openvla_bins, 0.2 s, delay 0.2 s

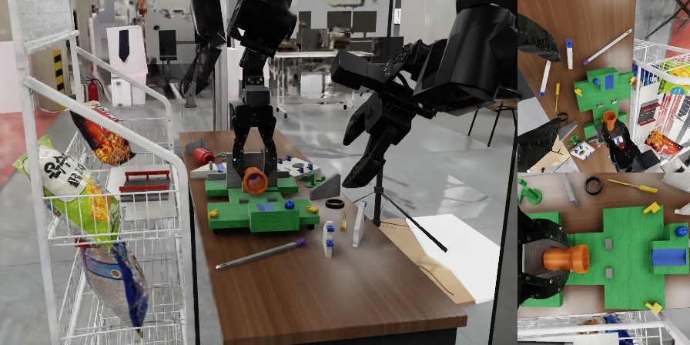R -10 11 1233, 0 98 22, -99 2 -10, 40. L 146 -7 984, -42 60 69, 10 -72 69, 92. Camera 438, 0 -96 -29

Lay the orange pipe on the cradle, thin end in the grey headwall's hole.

129 128 129 128 128 128 57 128 128 128 128 128 128 255
